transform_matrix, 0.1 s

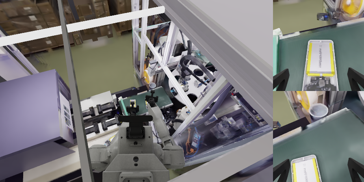R 668 -170 291, 78 -12 -61, -15 -99 0, 89. L 573 42 246, 86 6 -51, 6 -100 0, 89. Camera -107 -3 1599, 54 0 -84, 1 -100 0
right matrix: 0.606 -0.146 0.782 0.668 -0.087 -0.989 -0.118 -0.170 0.791 0.004 -0.612 0.291; gripper: 0.089
left matrix: 0.508 0.063 0.859 0.573 0.028 -0.998 0.056 0.042 0.861 -0.005 -0.508 0.246; gripper: 0.089

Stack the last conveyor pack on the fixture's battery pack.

right matrix: 0.606 -0.146 0.782 0.668 -0.086 -0.989 -0.118 -0.171 0.791 0.004 -0.612 0.291; gripper: 0.090
left matrix: 0.553 0.050 0.832 0.586 0.025 -0.999 0.044 0.041 0.833 -0.003 -0.554 0.227; gripper: 0.090
